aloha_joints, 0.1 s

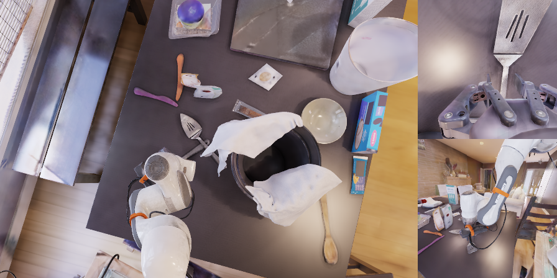R joints 5 30 14 -127 -33 158 75, 516 198 26, 9 -4 -99, 45 89 0, 46. Camera 519 72 1431, 10 5 -99, 47 -88 0
[0.089, 0.524, 0.243, -2.223, -0.581, 2.763, 1.309, 0.52]

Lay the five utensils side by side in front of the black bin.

[0.103, 0.563, 0.233, -2.186, -0.588, 2.764, 1.316, 0.52]
